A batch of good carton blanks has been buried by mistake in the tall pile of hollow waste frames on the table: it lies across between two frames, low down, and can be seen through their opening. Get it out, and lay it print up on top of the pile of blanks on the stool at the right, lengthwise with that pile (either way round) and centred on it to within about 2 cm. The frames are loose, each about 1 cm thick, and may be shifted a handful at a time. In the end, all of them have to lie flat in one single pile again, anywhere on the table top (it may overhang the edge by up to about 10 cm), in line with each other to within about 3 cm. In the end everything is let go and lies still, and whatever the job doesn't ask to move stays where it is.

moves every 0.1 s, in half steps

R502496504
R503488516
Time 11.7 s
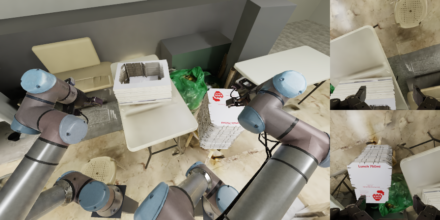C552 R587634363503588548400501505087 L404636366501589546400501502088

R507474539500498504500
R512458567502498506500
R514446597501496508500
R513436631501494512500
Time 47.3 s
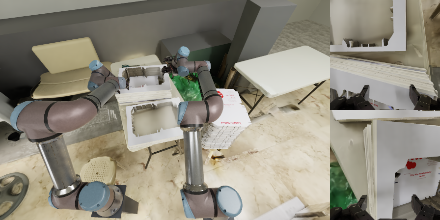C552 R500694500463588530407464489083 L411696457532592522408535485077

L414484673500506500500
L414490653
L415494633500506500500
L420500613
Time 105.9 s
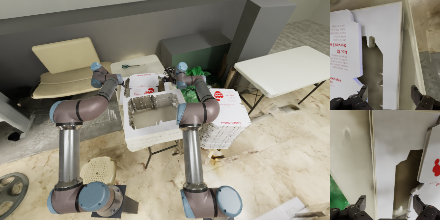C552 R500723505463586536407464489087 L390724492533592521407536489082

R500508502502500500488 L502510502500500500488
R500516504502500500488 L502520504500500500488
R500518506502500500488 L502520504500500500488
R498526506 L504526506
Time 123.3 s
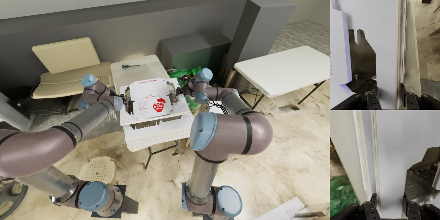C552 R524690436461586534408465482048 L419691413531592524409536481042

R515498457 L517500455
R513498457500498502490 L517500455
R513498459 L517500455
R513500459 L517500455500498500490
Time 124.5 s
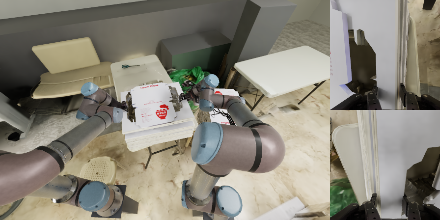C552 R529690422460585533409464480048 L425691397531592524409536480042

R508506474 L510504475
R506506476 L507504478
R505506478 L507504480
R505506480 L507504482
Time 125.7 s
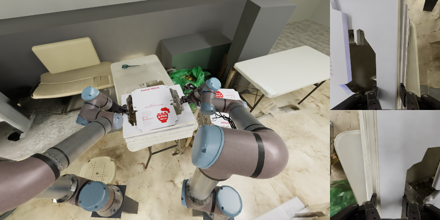C552 R530692417459585533409464480048 L427694392530592525409536480042

R500512496 L500510500
R500512496 L502510500
R500512498 L502510500
R500512498 L502512500
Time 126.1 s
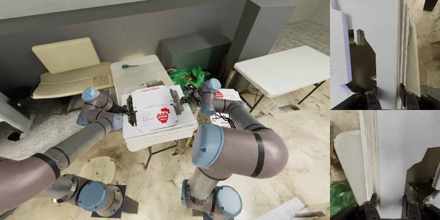C552 R530693417459585533409464479048 L427694391530592525409536480042

R500512498 L502512500
R500514496 L500512500
R498514496 L500510500
R498512496 L500510500
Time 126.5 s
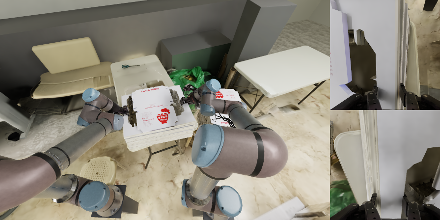C552 R530694417459585533409464479048 L427696391530592525409536480042

R498510498 L500508500
R500508498 L500506500
R500508498 L500506500
R500506498 L500504500
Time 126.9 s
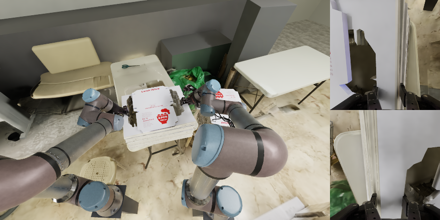C552 R530694417459585533409464479048 L427696391530592525409536480042

R500506498 L500504500
R500504498
R500504498
R500504498
R500504498
R498504498
R498504498
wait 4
R500500500500500500528 L502500500498498500527
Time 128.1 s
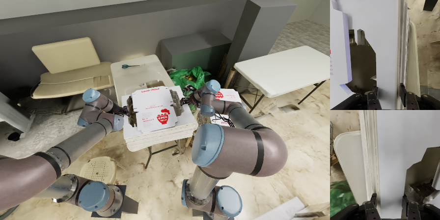C552 R530695417459585533409464480048 L427696391530592525409536480042

R498498500500500500528 L502498500498498500527
R500488500500500500528 L500488500498498500527
R502478500500500500528 L498478500500500500527
R504468500500500498520 L496466500500500500529
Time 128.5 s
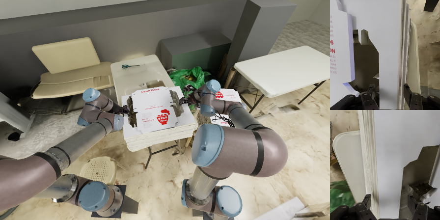C552 R530694417459585533409464479071 L427696391531592525409536479057

R506460500500500498505 L492462499500500500512
R504456500 L494458500
R504454500 L496456500
R496458502 L504458504
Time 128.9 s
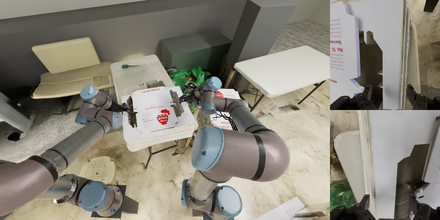C552 R530689417459585533409464479076 L427690391531592525409536479070

R488460501498500500500 L509460509
R476468502496500506500 L519466515500500494500
R468474502491498509500 L525472520501500486500
R460482503489498513500 L528478524501502482500
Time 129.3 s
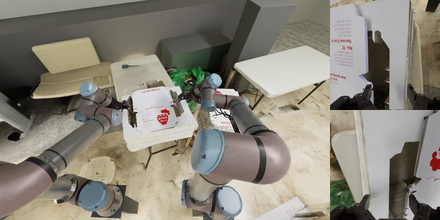C552 R528684417457585531410462480076 L429686393533591525410539480070

R458488503489496513500 L530486528501502482500
R456492503489496515500 L532488530501502482500
R456494505489496513500 L532490530501502482500
R454494505489498513500 L532490530501502482500
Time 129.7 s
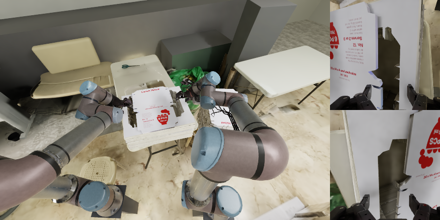C552 R522683417451583527413455480076 L433684396541588525413546481070

R456494505489498513500 L532492530501500482500
R466496504491498509500 L524494524501500486500
R468498502491498509500 L523494522501500488500
R470498502493498510500 L521494521501500488500
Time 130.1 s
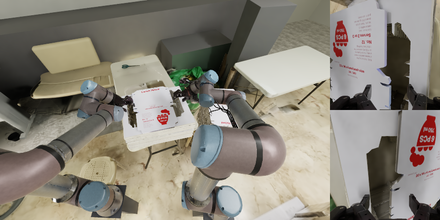C552 R517682418447581523415450481076 L437683399547585526416552482070

R472498502493498508500 L519496519501500490500
R472498502493498508500 L519496519501500490500
R474498502493498508500 L517496519501500490500
R476498502493498508500 L517496517501500490500
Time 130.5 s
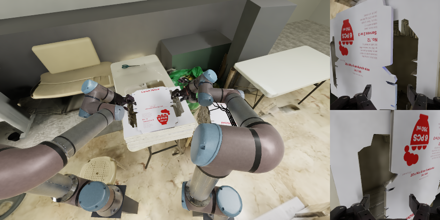C552 R514682418444580521417447481076 L440682401550583526418555482070

R478500503494498506500 L515496515501500490500
R480500503494498506500 L513498515501500492500
R482500503496498506500 L511498513501500492500
R484500503496500506500 L509498513500500494500
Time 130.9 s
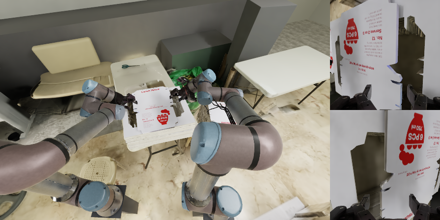C552 R511681418441578519419444482076 L442681403554580526421559483070

R484500501 L509500513
R486500501496500504500 L507500511500500494500
R488500501 L507500511
R490500501 L505500508
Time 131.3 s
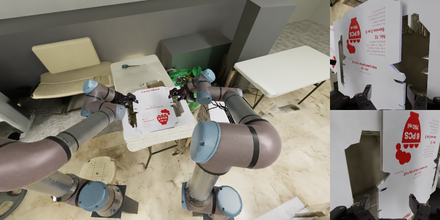C552 R509681419439577518421442483076 L444681404556578526422561484070

R492500501496498502500 L502500506
R492502501 L500502504
R492502501 L498502504
R492502501498498502500 L498502502
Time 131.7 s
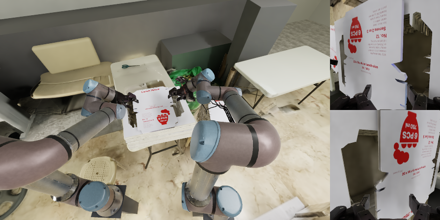C552 R508681419438577516421441483076 L444681405557578526423562484070

R492502501
R492502499
R494502500498500502500
R494502500
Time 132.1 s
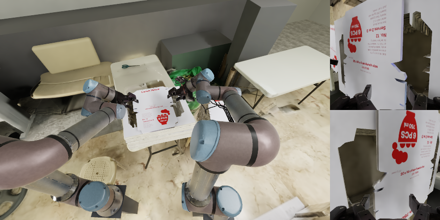C552 R507681419438576516422440483076 L444681405557578526423561483070

R494500502
R492500501498500502500
R492500501
R494502502
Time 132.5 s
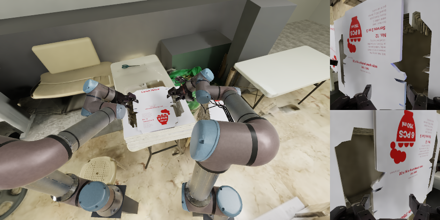C552 R506681419437576516423439483076 L444681405556578526423561483070

R496502500
hold
hold
hold
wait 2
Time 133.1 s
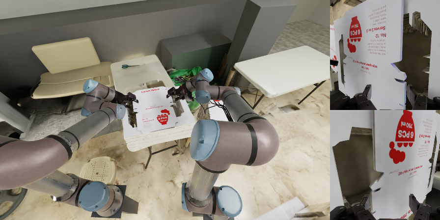C552 R506681419437576515423439483076 L444681405556578526423561483070

R504510502498498500476 L500508500500500500483
R506516502498498500476 L500516498500498500483
R506520502498498500476 L500522498500498500483
R506522502 L500526498
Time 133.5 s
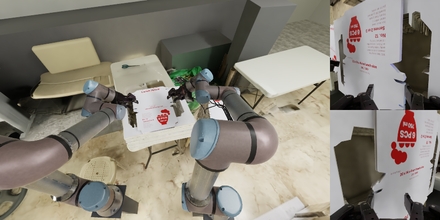C552 R506682419437576514423439483056 L444682405556578527423561483057

R506524502500498500492 L500528498500498500491
R504524502 L500528500
R504524502 L500526500
R500522500 L500524500
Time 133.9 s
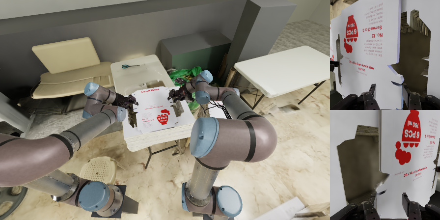C552 R506685419437576514423439483052 L444685404556578527423562483053

R498518500 L502522500
R496516500 L504520502
R496514498 L504520502
R494514498 L504518502
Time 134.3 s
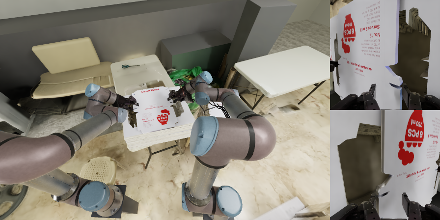C552 R506687419437576514423439483052 L444687404556578527423562483053

R494512498 L504516502
R496510498 L504514502
R496510498 L504512502
R496508498 L504512502
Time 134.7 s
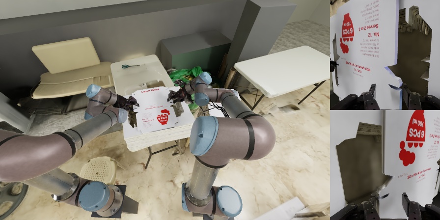C552 R505688419437576514423439483052 L445689405556578527423562483053

R496508498 L504510502
R496508498 L506510500
R494508498 L506510500
R494508498 L506510500
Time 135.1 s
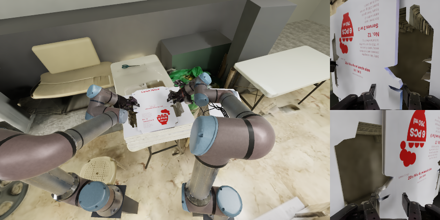C552 R505689419437576514423439483052 L445689405556578527423562483053

R494508498 L504510502
R494508498 L504510502
R496508498 L504510502
R496508498 L504510502
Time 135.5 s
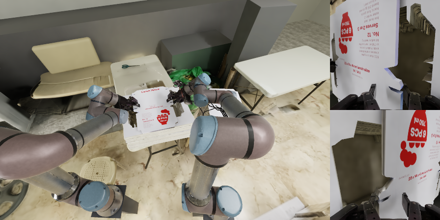C552 R504690419437576514423439483052 L446690405556578527423562483053

R496508498 L504510502
R496506498 L504508502
R498504498 L502508500
L502506500
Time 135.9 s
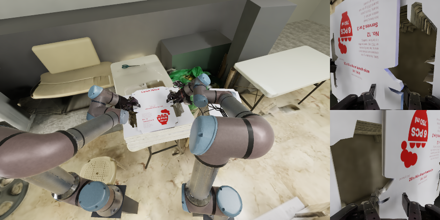C552 R504690419437576514423439483052 L446691405556578527423562483053

L500504500
hold
hold
R502500502500500502460 L496502500500500500460
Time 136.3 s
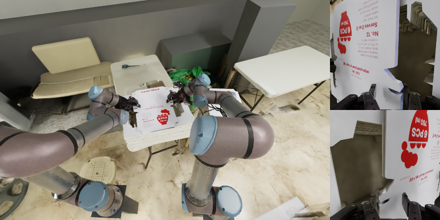C552 R504691419437576514423439483052 L446691405556578527423561483053

R506500502500500502460 L494500500500500500460
R506500502500500500460 L492500499500500500460
R508500503 L492500499
R502498500500500500464 L496498498500500498460
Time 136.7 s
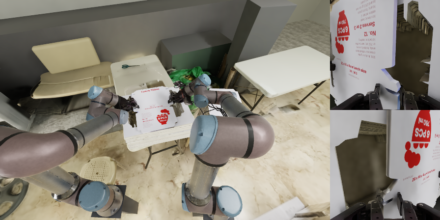C552 R505691419437576514423439483031 L445692405556578527423561482036

R504498500500500502468 L496496498500502498464
R504486500500500502469 L496486498500502498464
R504474502500500502469 L498474498500502498464
R504464502 L498464498
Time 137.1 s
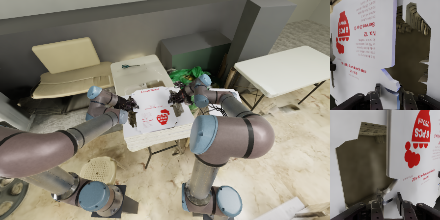C552 R505691419436576513423438483030 L445691404556578526423561482035

R504454504 L498454500
R502448504 L500448502
R502446502 L500446502
R500456502 L500456502
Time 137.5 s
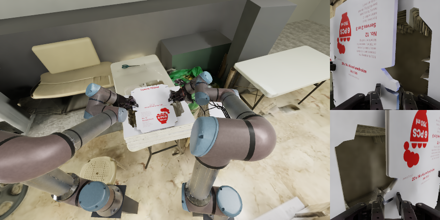C552 R506686419436576513423438483029 L444687404557578526423561482034

R500468502 L500468502
R500478502 L500478502
R500486502 L500484502
R500488502 L500488502
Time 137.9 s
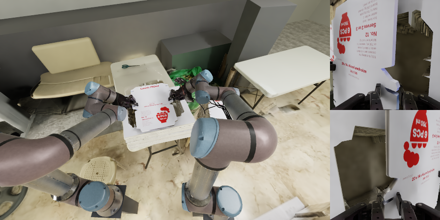C552 R506684419436576513423438483029 L444684404557578526423562482034

R500490502 L500490502
R500492502 L500490502
R500494502 L500494502
L500496500
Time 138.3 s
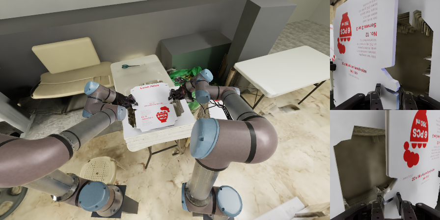C552 R505682419436576514423438483029 L444683405557578527423562483034

hold
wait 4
R510502501 L512502503
R520502501 L524502506
R530502502 L536502508
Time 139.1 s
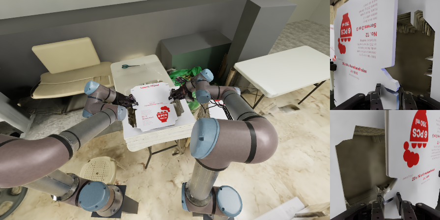C552 R507682419436576514423438483029 L445683405557578527423562483034

R528502502 L534502508
R532500502500502500490 L538502508
R536500502 L539500511500502500490
R540498503 L543500511
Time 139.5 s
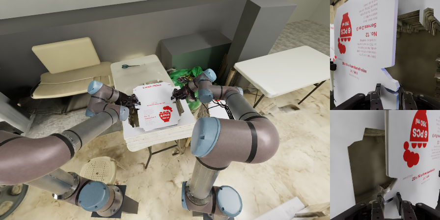C552 R510682420436576514423438483029 L449683405557578527423562483034

R544500503500502500490 L547500511
R546500503 L549500511500504500490
R546500503500504500490 L549500511
R546500503 L549500513
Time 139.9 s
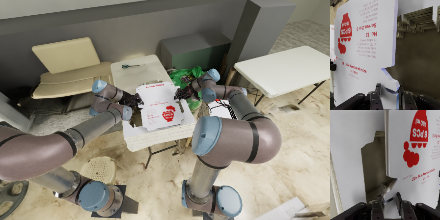C552 R516682420436576515423438484029 L454683407557578526423562484034

R546500503 L549500513
R546500503 L549502511500504500490
R546502501 L551502511
R548500503500502500490 L551500513
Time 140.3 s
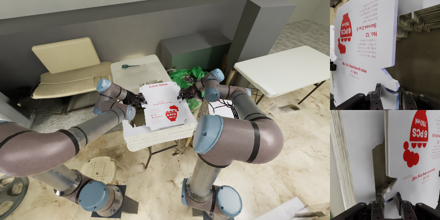C552 R522683421437576516423438485029 L461683408557578525423562485034

R546500503 L551500513
R546500503 L551500513500504500490
R546500503500504500490 L551500513
R546500503 L551500511
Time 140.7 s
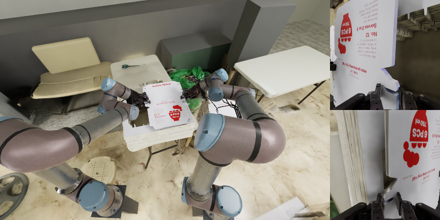C552 R528683422437576517422439486029 L466683409558578524423562485034

R546500503 L551500511
R548498503 L551500511
R548498503 L551500511500502500490
R548500503500502500490 L551500511
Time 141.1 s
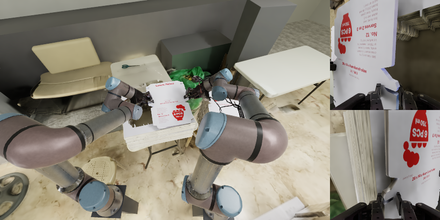C552 R534682422437576517422439487029 L472683411558578524423562486034

R546500503 L551500513500504500490
R546502503 L551500513
R546502503498504500490 L551500513
R546502503 L551500511
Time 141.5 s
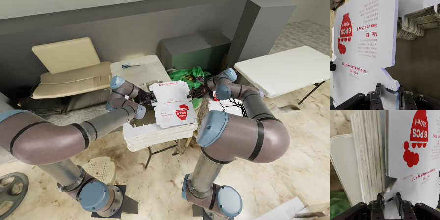C552 R540682423437576518422439487028 L478683412558578523422562487034

R546502503 L551500511500504500490
R546502503 L551500511
R546502503 L551502511
R546504505500502500490 L551502511
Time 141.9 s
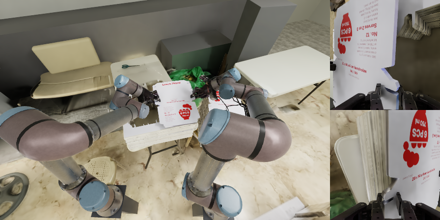C552 R546682423438576519422439488028 L483683413558578522422562488034

R548504505 L553502512500504500490
R548504505 L553502512
R548502503500504502490 L551500511
R546502503 L551500511
